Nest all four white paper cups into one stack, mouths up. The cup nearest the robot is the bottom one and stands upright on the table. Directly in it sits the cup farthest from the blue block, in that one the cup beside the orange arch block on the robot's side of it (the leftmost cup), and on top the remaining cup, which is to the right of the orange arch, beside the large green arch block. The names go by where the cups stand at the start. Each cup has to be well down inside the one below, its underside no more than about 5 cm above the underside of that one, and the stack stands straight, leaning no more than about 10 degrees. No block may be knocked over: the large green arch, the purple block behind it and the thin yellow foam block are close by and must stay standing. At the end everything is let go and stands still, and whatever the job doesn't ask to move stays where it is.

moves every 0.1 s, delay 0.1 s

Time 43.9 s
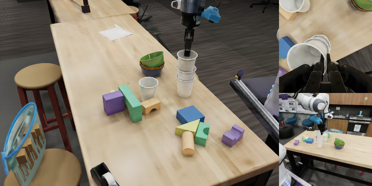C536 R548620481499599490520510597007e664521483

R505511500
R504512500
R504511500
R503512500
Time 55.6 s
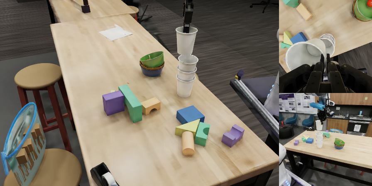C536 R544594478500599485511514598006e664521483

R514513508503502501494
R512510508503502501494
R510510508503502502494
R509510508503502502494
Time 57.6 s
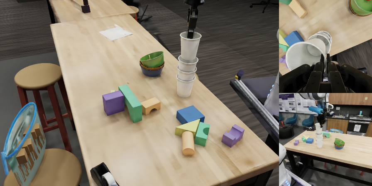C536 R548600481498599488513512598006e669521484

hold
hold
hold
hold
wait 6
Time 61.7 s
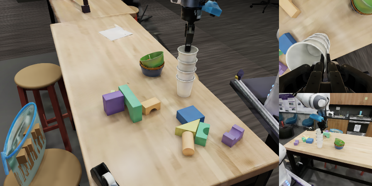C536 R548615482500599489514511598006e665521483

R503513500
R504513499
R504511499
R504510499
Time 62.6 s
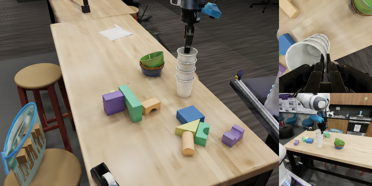C536 R547617482499599489513511598006e665521483

R505509499
R505509499499499500540
R505508499499499500540
R504507499499499500540
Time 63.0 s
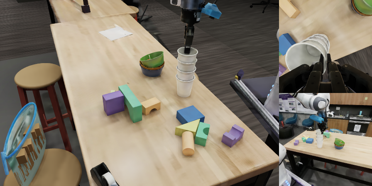C536 R548618482499599489513511599014e665521483

R502502499499500501532
R500492499499500501522
R499485499499500501513
R500473499
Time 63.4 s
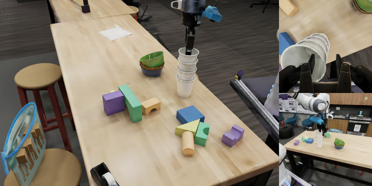C536 R549620482499599489513511599048e665521483

R500461499
R502453499499500500521
R503448498499500499521
R504453497500500499535
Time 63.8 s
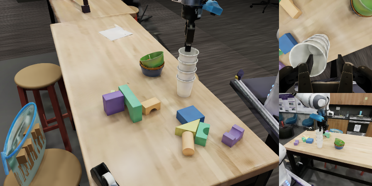C536 R547612482497599488512512599058e667521484

R504459497500501499526
R504472496500501498517
R505482497501501498507
R505488497
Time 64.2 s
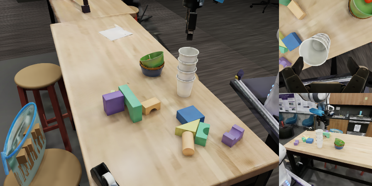C536 R547603482496599488511513599089e669521484

R505491496
R505491497
R505491497
R503492498
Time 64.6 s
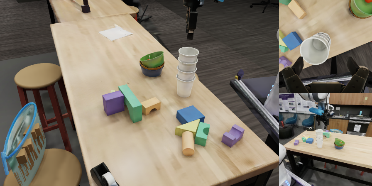C536 R548602482497599488511513599089e669521484

R502494500
R501497501
R501499503
R501501503
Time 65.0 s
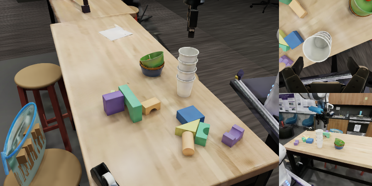C536 R548600481498599488512512598089e669521484

R500501502
hold
hold
hold
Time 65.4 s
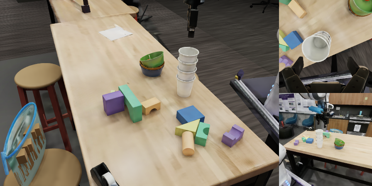C536 R548600481498599488513512598089e669521484

hold
hold
hold
hold
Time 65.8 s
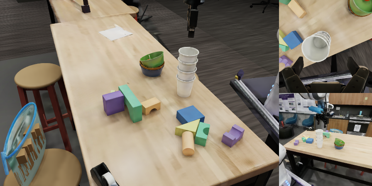C536 R548600481498599489513512599089e669521484

hold
hold
hold
hold
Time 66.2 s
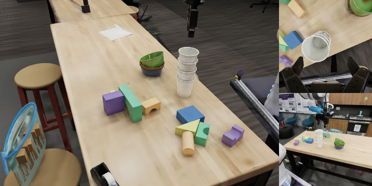C536 R548600481498599489513512599089e669521484

hold
hold
hold
hold
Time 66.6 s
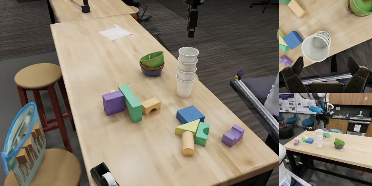C536 R548600481498599489513512599089e669521484

done
